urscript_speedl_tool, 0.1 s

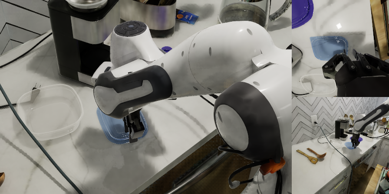R -38 1019 831, 0 100 -1, 35 -1 -94, 34. Camera 1053, 0 73 68, 100 0 0

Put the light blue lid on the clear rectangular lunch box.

speedl(in_tool([-0.002, -0.001, 0.030, 0.00, 0.00, 0.00]), a=5)
rq_move(159)
